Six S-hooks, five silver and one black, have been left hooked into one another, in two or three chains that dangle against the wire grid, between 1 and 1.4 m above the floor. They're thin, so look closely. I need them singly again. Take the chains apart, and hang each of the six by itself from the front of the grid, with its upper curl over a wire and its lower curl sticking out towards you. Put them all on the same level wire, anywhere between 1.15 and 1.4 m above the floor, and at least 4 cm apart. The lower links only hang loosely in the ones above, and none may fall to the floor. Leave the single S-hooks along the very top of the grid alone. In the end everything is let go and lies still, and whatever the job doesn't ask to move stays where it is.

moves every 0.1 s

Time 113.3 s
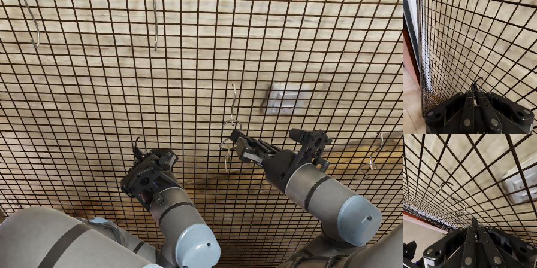C564 R528739364438537569569567526004 L477755362458546578574467559004

L495492502501489501496
L498495501501495500496
L500497500
L500498500
hold
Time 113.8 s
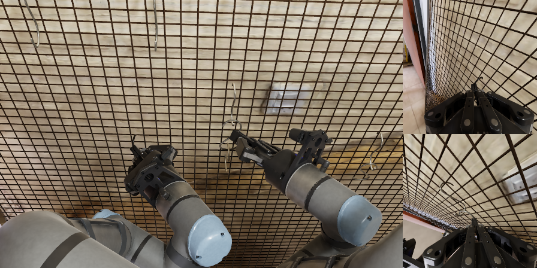C564 R528739364438537569569567526004 L476754362452545575570467564004

hold
hold
hold
hold
hold
hold
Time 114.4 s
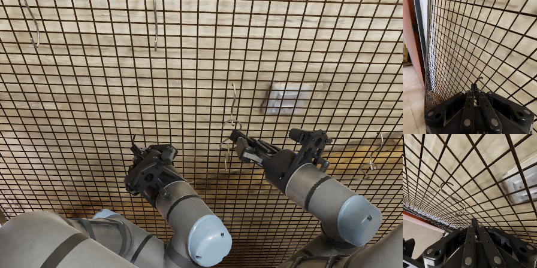C564 R528739364438537569569567526004 L476753362452545576570467563004

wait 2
L500501502499500501496
L499501504
L499501506497501502496
L500501509497502502496
L500502510495502502496
L500502510493502502496
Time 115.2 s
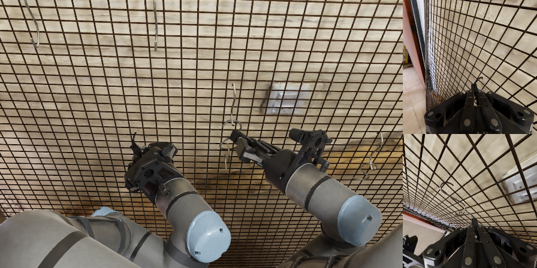C564 R528739364438537569569567526004 L476754364453546575571470563004

L500502508488502503496
L501502507484501503496
L501503505483501503496
L501504504485500503496
L500505501484500502496
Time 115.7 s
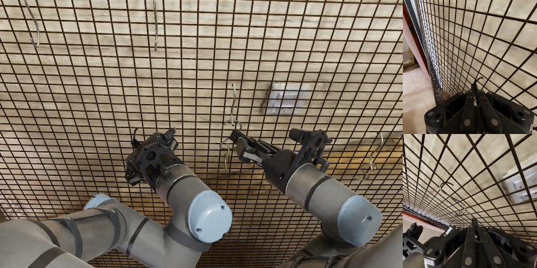C564 R528739364438537569569567526004 L476754366452555568573481566004

L500507499484500502496
L500509498482500503496
L500508497481500503496
L500505498482500503496
L499505498483500503496
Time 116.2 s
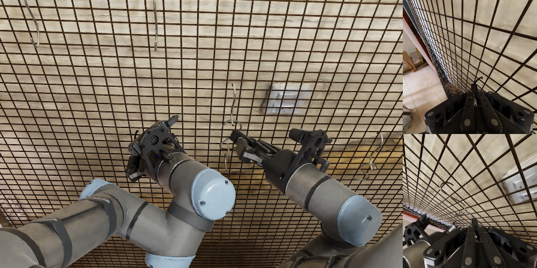C564 R528739364438537569569567526004 L476757365451566557573496568004

L499503499487500502496
L499501500491499501496
L500500500495500501496
hold
hold
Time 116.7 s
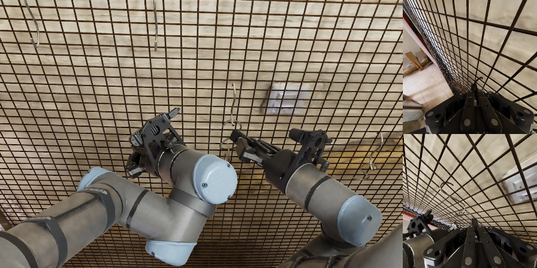C564 R528739364438537569569567526004 L476758365450570551573503568004

hold
hold
hold
hold
L500499499500500500514
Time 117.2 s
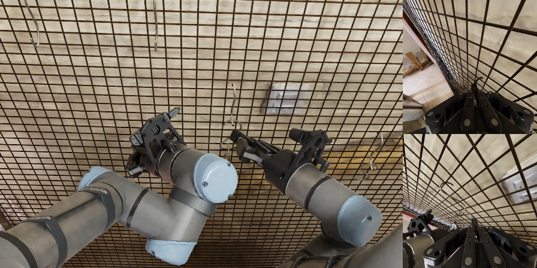C564 R528739364438537569569567526004 L476758365450570550573504568004

L500499498500500500508
L502495495500500500508
L504492492500500500508
L507489489502504501500
L510487487504508503500
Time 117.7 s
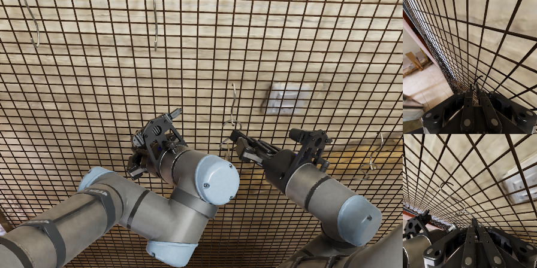C564 R528739364438537569569567526004 L477756363450570551574504567012

L516488486508519507500
L523489486512530510500
L533493484516538513500
L542497482518544515500
L551500480519547516500
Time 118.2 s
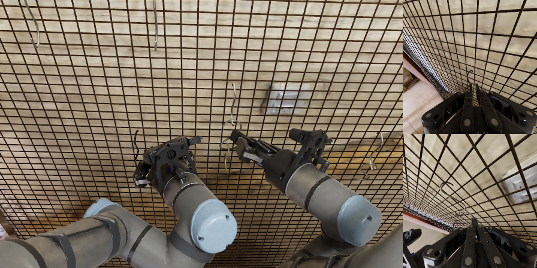C564 R528739364438537569569567526004 L485754360463558572591505542012

L558502477520548517500
L564504477520549517500
L568506476521550517500
L566507478521549517500
L563507480521549517500
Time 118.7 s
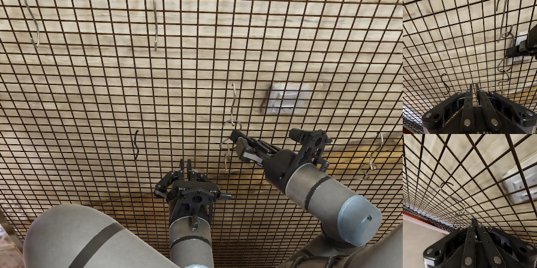C564 R528739364438537569569567526004 L505755355499538592598518494012

L555507484520547516500
L548506488519545515500
L537505492518541514500
L528504495517538513500
L518503497513528510500
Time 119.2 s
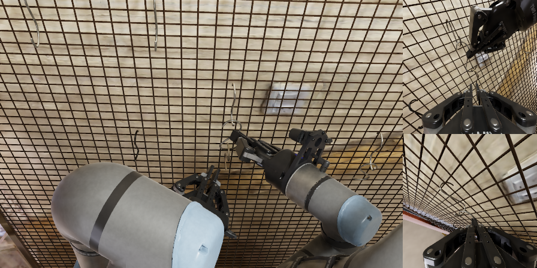C564 R528739364438537569569567526004 L519757352537524590582537457012

L510502498508518507500
L504501498505510504500
L501501499502505502500
hold
hold
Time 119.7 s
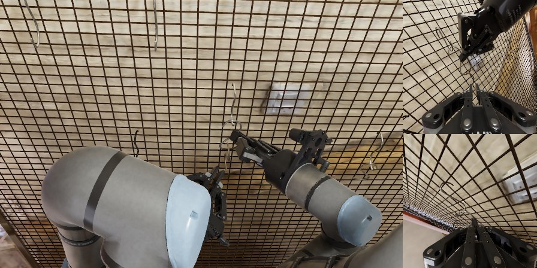C564 R528739364438537569569567526004 L521757352547521586574543449012

hold
hold
hold
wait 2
L503500503500499500505
L506501506501498501505
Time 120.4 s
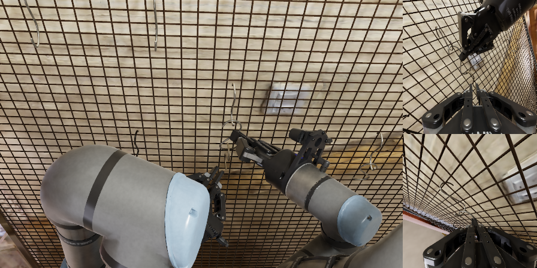C564 R528739364438537569569567526004 L521757352546521586574543449012

L510502510501498501505
L512502514501497501505
L512503516
L512503516
L511503516
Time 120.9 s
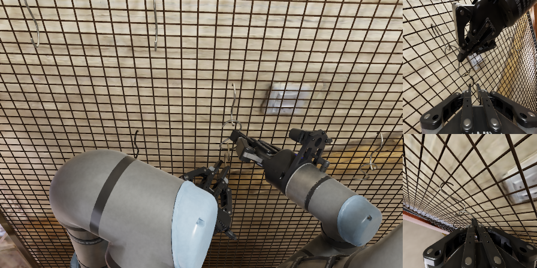C564 R528739364438537569569567526004 L524758356544521587575545451017

L510503515
L509503514
L508503513
L506502509
L504501506
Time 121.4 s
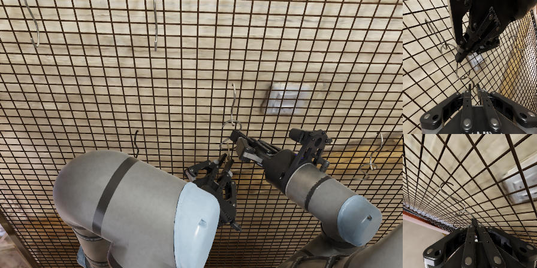C564 R528739364438537569569567526004 L526759360544521587575545452017

L502501503
L501500502
hold
hold
hold
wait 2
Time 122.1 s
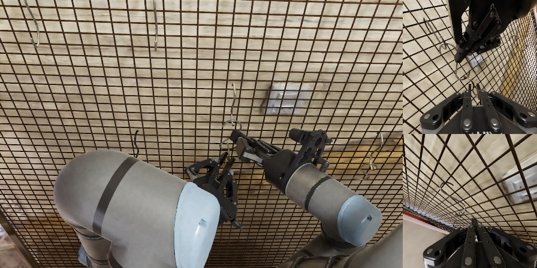C564 R528739364438537569569567526004 L526759361544521587575545452017

L500500500500500501483
L500500500500500501483
L500500500500500501483
hold
L500499499501500500494
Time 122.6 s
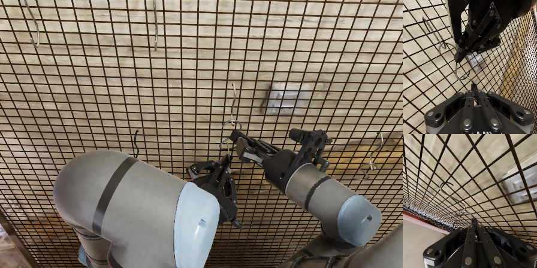C564 R528739364438537569569567526004 L526760361544521587575545451004

hold
hold
hold
hold
hold
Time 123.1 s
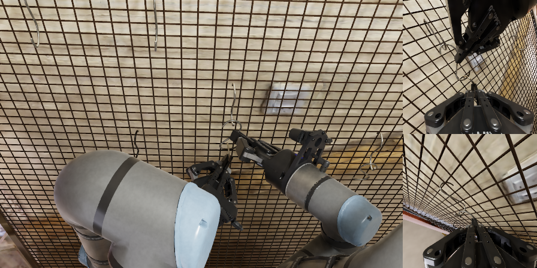C564 R528739364438537569569567526004 L526759361544520588575545452004

hold
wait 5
L501497498498500499496
L501494495
L501489492496500499496
L501485488495500499496
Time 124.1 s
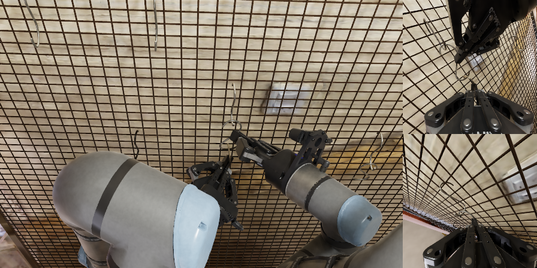C564 R528739364438537569569567526004 L527758360544522587575544451004

L501485485494500499496
L501485483494500499496
L501488480493500499496
L502492478493500500496
L501496477493500500496
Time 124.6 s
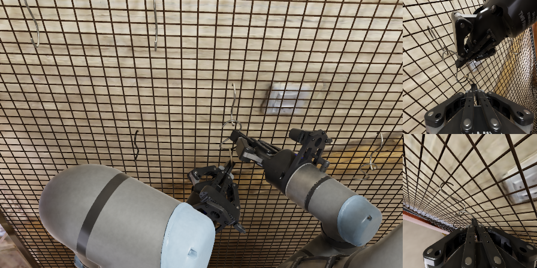C564 R528739364438537569569567526004 L527755355544527585576540448004

L501499476494501500496
L489499483493502499496
L477499490493504499496
L460496503492506499496
L447494515492507499496
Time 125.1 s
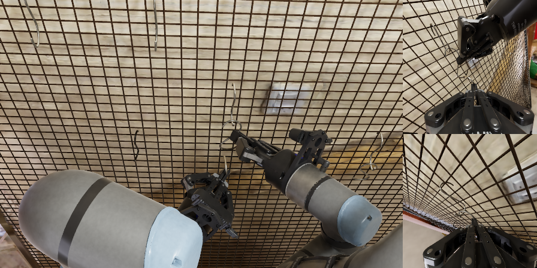C564 R528739364438537569569567526004 L523755351547533582574535443004

L444493523492507499496
L445493528493507499496
L458495527494506499496
L469496524495505499496
L481497517497503500496
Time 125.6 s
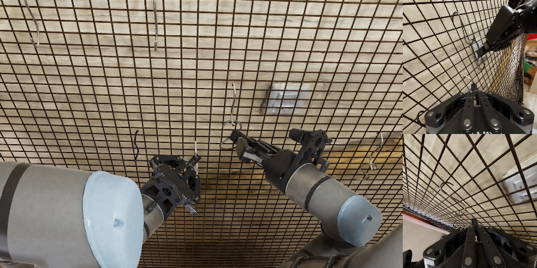C564 R528739364438537569569567526004 L509754358553539576571530436004

L489498510
L495498506
L498498503
L499498501
hold
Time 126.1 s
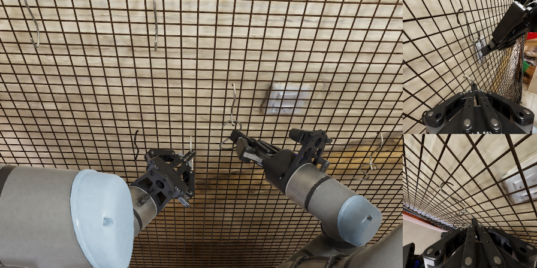C564 R528739364438537569569567526004 L507753360553540575570529435004

hold
hold
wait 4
L499501502500501500496
L499502504500502500496
L498503507500503500496
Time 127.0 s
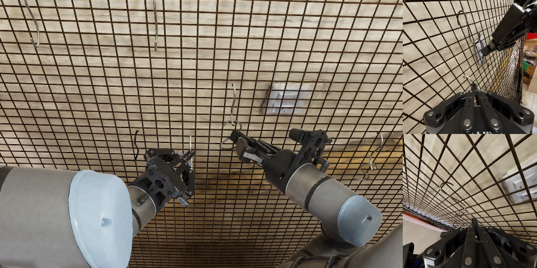C564 R528739364438537569569567526004 L506753360554540574569529434004

L497504510501504500496
L497504511500504500496
L496504511500504501496
L497505510495503501496
L498505509491502501496
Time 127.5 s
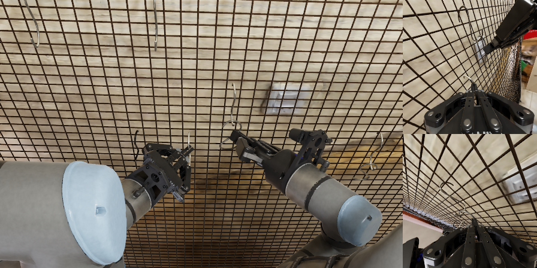C564 R528739364438537569569567526004 L505754363556540572567529431004

L499505508488501501496
L500505506485501500496
L500506503484501500496
L500507501482500500496
L500507500481500500496
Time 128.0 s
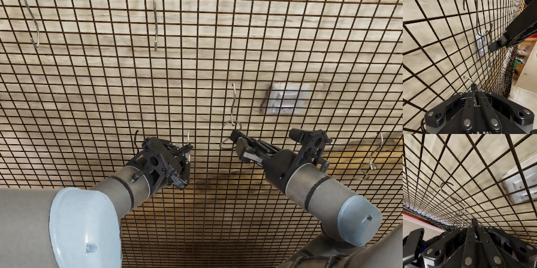C564 R528739364438537569569567526004 L505756364557551564566518427004

L500507499481500501496
L500507499482500501496
L500506499483500501496
L500504499487500500496
L500503500492500500496
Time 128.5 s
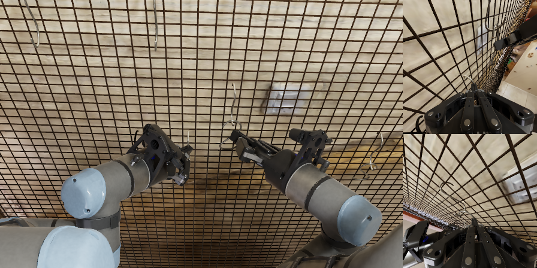C564 R528739364438537569569567526004 L505758364557562554566505425004

L500501500495500500496
hold
hold
hold
hold
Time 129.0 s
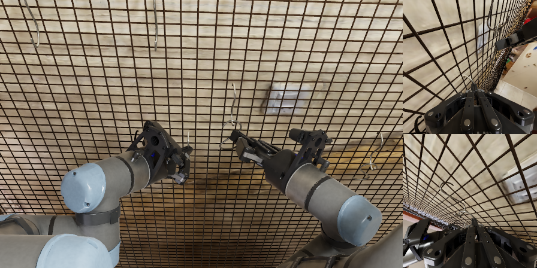C564 R528739364438537569569567526004 L505758364557563552566502425004

hold
hold
hold
hold
R503497501 L500500499500500500514
R505494502500500499497 L501499498500500500508
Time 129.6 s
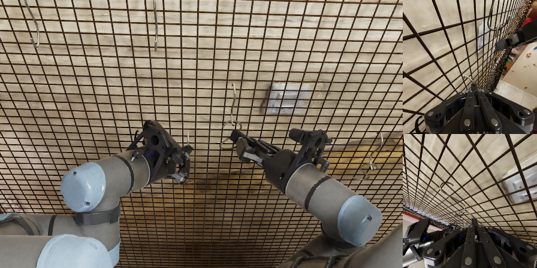C564 R528739364438537569569567526004 L505758364557563552566502425004

R509490503500500498497 L498497495500500500508
R511486504500499497497 L496494493500500500508
R514485504500499496497 L492491489
R516484504501499496497 L489489486
R519487503501499496497 L481484484500499499500
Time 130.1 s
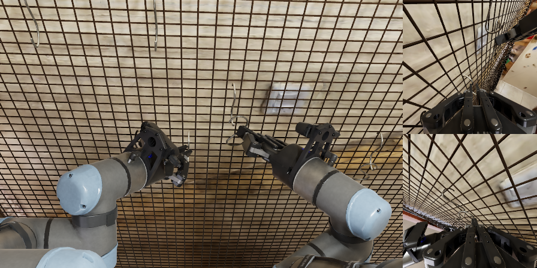C564 R531736365439539569571565527004 L504756362557563552566502425012

R520491503501499495497 L473480482501498498500
R522495502501499495497 L460475480501496496500
R522499501500499495497 L449470479502495496500
R522503500500510494497 L446470480502495495500
R522506499501521493497 L446471482502495495500
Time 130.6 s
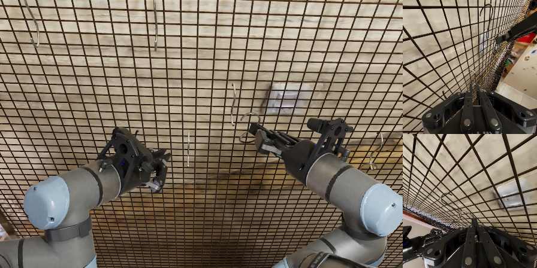C564 R537734366442542570575561526004 L492748356557560556569501428012

R523512495501533491497 L456478485501495496500
R524516492501541490497 L466483489501496496500
R526521488502546489497 L478490492501497497500
R529525484503549489497 L487494495
R528525483504548489497 L493498497
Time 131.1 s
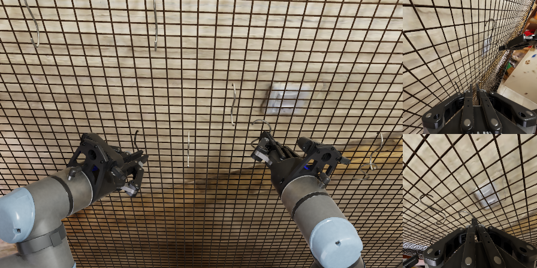C564 R544741364479548586585552492004 L482743353557557559572500430012

R526523483505545489497 L497500498
R522518485505540490497
R518515487505535491497
R516514489505533491497
R514514491504532492497
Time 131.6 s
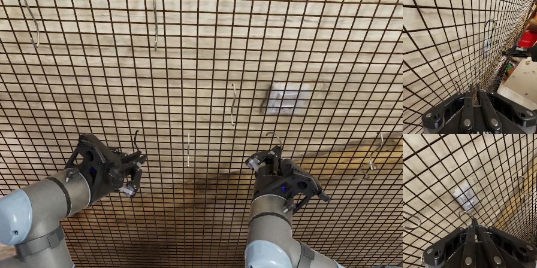C564 R551749360520545587580544459004 L481743353557557559572500431012

R515515493504536491497
R516516494503540490497
R515513497503543489497
R514511500503546489497
R513506500503538490497
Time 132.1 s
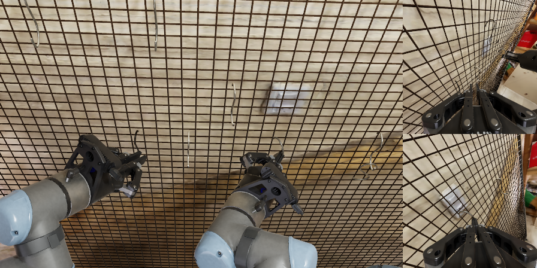C564 R554754359550542576566539436004 L481743353557557559572500431012

R511502500503530492497
R508499500503520494497
R505498500502512497497
R502499500501506498497
hold
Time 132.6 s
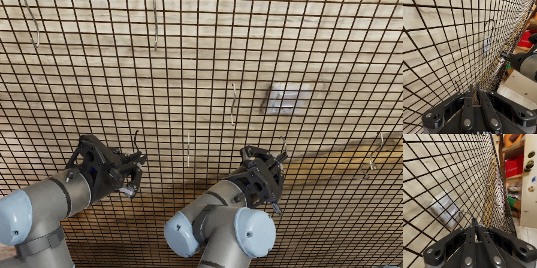C564 R556754359567537565553538424004 L481743353557557559572500431012

hold
hold
hold
hold
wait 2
R501501502
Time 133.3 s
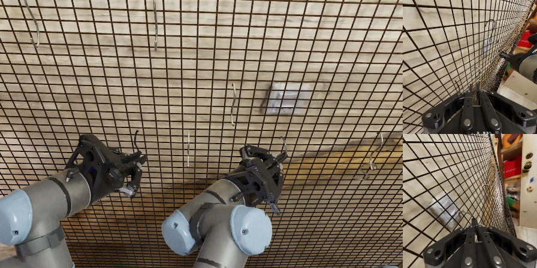C564 R556754359568536564552538423004 L481743353557557559572500431012

R502502503
R503504505
R504505507500501500497
R503505508
R502505508
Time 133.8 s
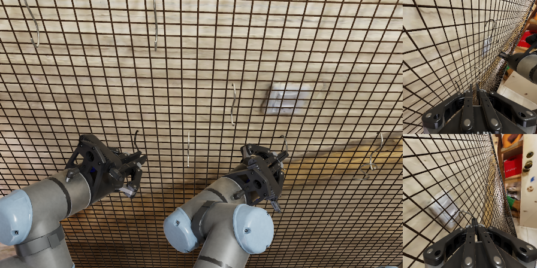C564 R557755361568536564552538423004 L481743353557557559572500431012

R500504508498501500497
R499504507496500499497
R499504506494500499497
R499504505493500499497
R499503504490500498497
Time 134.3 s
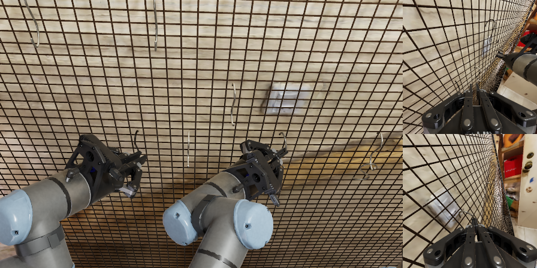C564 R556756363568539562552534422004 L481743353557557559572500431012

R499503504488500498497
R499503504487500497497
R499504504487500497497
R499505504488500497497
R499507503489500497497
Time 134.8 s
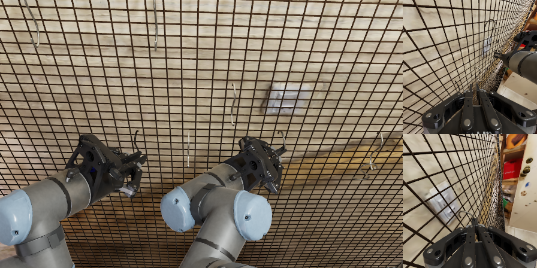C564 R556757364570544557553523418004 L481743353557557559572500431012

R499508502490500498497
R499509501491500498497
R500509500493500499497
R500509499494500499497
R500506499496500499497
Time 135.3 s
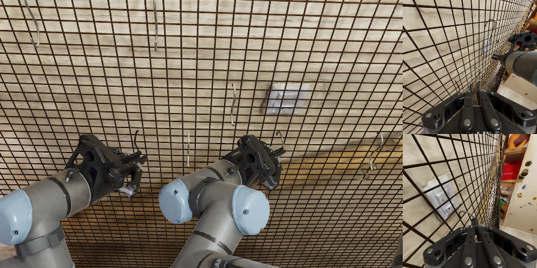C564 R556760364571547553553515416004 L481743353557557559572500431012

R500504499497500499497
R500502500
hold
hold
hold
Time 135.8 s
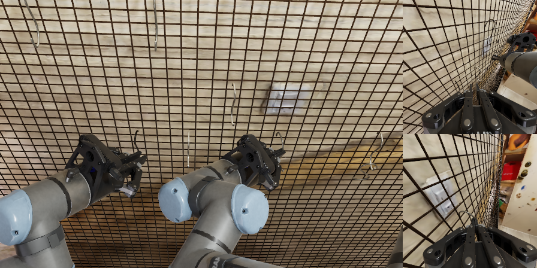C564 R556760364571548552553513416004 L481743353557557559572500431012

hold
hold
R499500498500500500514
R499499497500500500509
R495497494500500500509
R491494491500500500509
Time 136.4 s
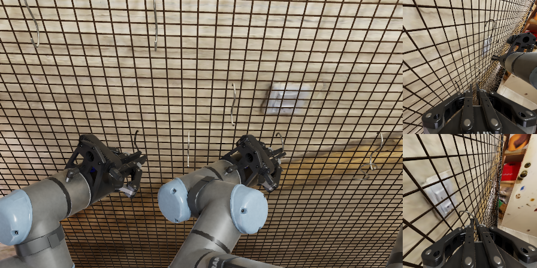C564 R556760364571548552553512416012 L481743353557557559572500431012

R489492489500499498500
R488491488500498497500
R499496485498494491500
R510502482497491486500
R532513478495488481500
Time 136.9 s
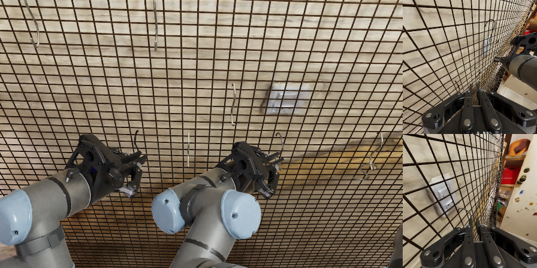C564 R555759360572544554557507418012 L481743353557557559572500431012

R551522473494486478500
R569531470494484476500
R581538468493484475500
R584539470493484475500
R583539471493484475500
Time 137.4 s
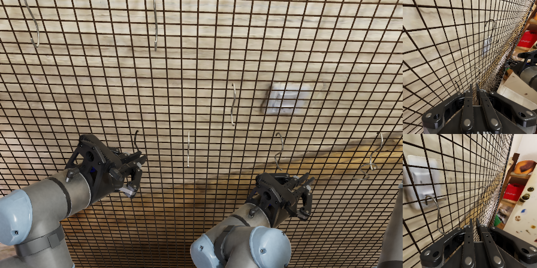C564 R575769351572529563568486428012 L481743353557557559572500431012

R572533476494485477500
R561527480494485478500
R543518486495487481500
R529511491496489484500
R517506495497493489500
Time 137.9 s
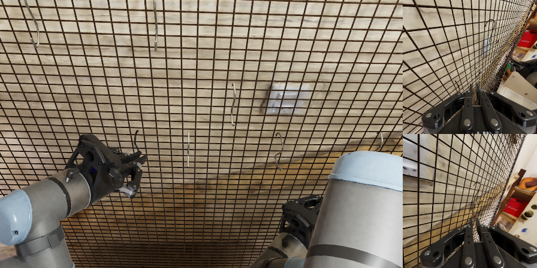C564 R591777346568518571572467439012 L481743353557557559572500431012

R509503498498495493500
R504501499499497496500
R502500500
hold
hold
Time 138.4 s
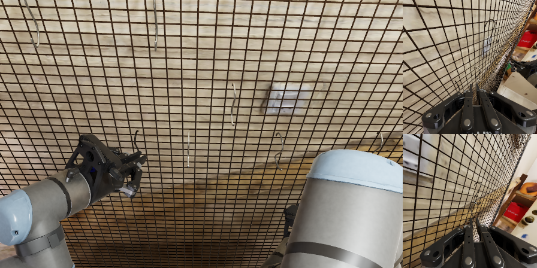C564 R593777346566515573572463442012 L481743353557557559572500431012

hold
hold
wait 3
R501501501491500499505
R503501502481498498505
R507502507473497498505
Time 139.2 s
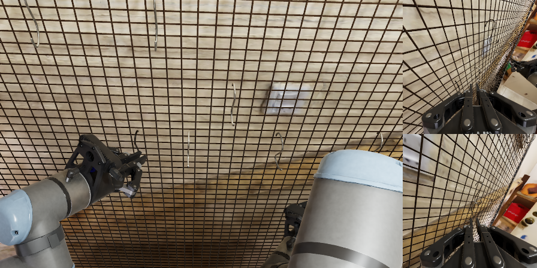C564 R593778346566519573573458445014 L481743353557557559572500431012

R511502511468496497505
R517502518469495497500
R523501524471495496500
R527502529478494496500
R531502532485493495500
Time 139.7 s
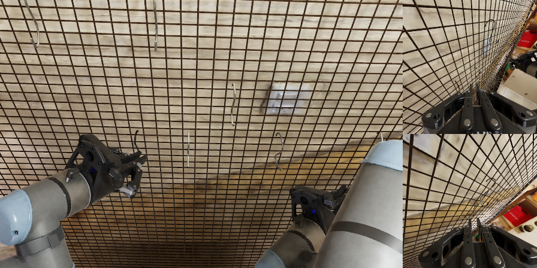C564 R597779351564537567573442463017 L481743353557557559572500431012

R530503530492494495500
R527503527498495496500
R524504522500497497500
R521505518501498498500
R518505514
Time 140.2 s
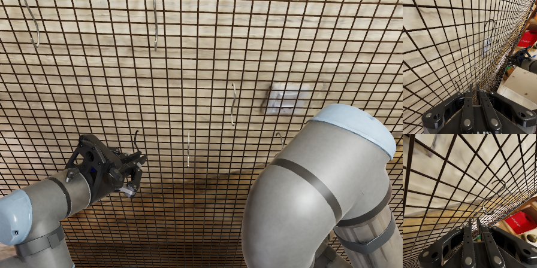C564 R604780359562538569572438469017 L481743353557557559572500431012

R515505511
R512504509
R510503507
R507503505
R504502503
